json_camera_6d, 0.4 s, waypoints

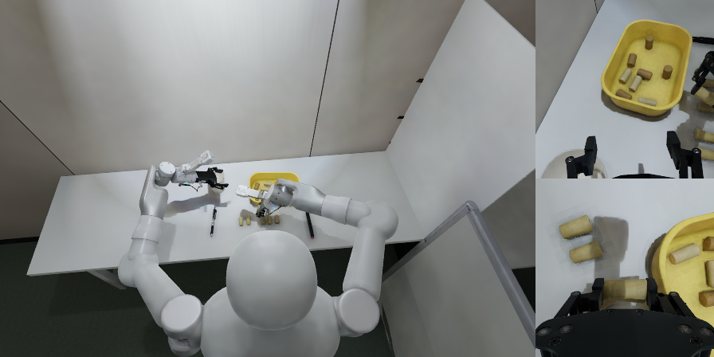R -35 136 1305, -32 29 90, 26 -89 38, 38. L -196 -1 1268, 76 5 65, 38 77 -50, 71. Camera 1248, -1 -55 -84
{"right": {"position": [-0.035, 0.136, 1.305], "rotation": [-0.909, -0.359, -0.211, 0.263, -0.888, 0.376], "gripper": 0.038}, "left": {"position": [-0.196, -0.001, 1.268], "rotation": [0.528, -0.631, -0.569, 0.382, 0.775, -0.504], "gripper": 0.071}}

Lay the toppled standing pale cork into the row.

{"right": {"position": [-0.050, 0.172, 1.324], "rotation": [-0.964, -0.106, -0.244, -0.046, -0.837, 0.545], "gripper": 0.000}, "left": {"position": [-0.196, -0.001, 1.268], "rotation": [0.528, -0.631, -0.568, 0.382, 0.774, -0.504], "gripper": 0.071}}
